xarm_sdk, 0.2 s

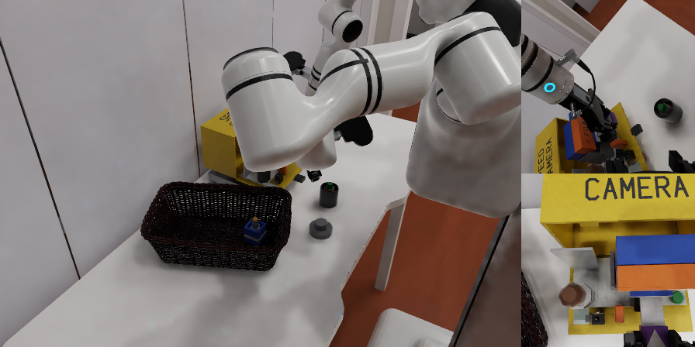R 356 -88 126, 23 -1 -97, -3 -100 1, 29. L 278 47 191, 32 -68 -66, -67 33 -67, 56. Camera -50 783 731, 42 -70 -58, -86 -51 0
right.set_servo_cartesian([355.7, -87.6, 126.2, 179.6, -13.6, -1.5])
right.set_gripper_position(404)
left.set_servo_cartesian([277.7, 46.9, 190.5, -134.4, -20.3, -135.8])
left.set_gripper_position(769)

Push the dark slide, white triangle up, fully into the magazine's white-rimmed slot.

right.set_servo_cartesian([362.4, -87.2, 126.1, 179.9, -13.7, -1.4])
right.set_gripper_position(0)
left.set_servo_cartesian([277.7, 47.0, 190.4, -134.4, -20.4, -135.7])
